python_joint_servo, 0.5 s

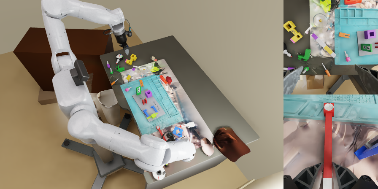R joints 12 -40 -68 -74 58 -24 43, 388 -286 16, 2 54 -84, 100 0 1, 12. L joints -80 -53 90 -106 -155 58 12, 379 315 304, 15 -3 -99, -5 -100 2, 83. Camera 68 -577 1118, 26 51 -82, 89 -45 0
right.servo_j([0.207, -0.693, -1.193, -1.293, 1.011, -0.421, 0.742])
right.gripper.move(0.012)
left.servo_j([-1.398, -0.919, 1.566, -1.858, -2.697, 1.008, 0.216])
left.gripper.move(0.083)

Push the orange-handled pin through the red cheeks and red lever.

right.servo_j([0.312, -0.656, -1.212, -1.359, 1.001, -0.378, 0.785])
right.gripper.move(0.000)
